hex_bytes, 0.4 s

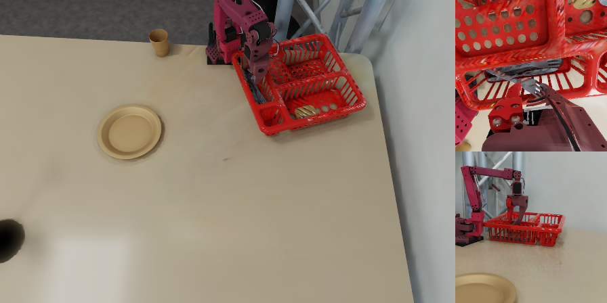R 74 659 558, -1 100 1, 14 1 -99, 26. Camera 740, 0 89 45, 100 0 0

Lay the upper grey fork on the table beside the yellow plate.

8027877818087FD7FFE02
